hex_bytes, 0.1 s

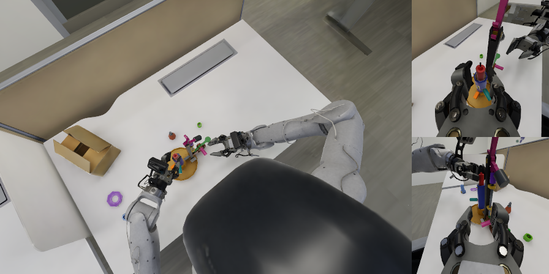R 21 840 208, -97 -9 -24, -25 0 97, 42. L -127 805 165, 38 24 90, 92 1 -39, 31. Camera 1007, 0 95 30, 100 0 0

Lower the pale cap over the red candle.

800800800800800800A4A80B805755800800800BC6
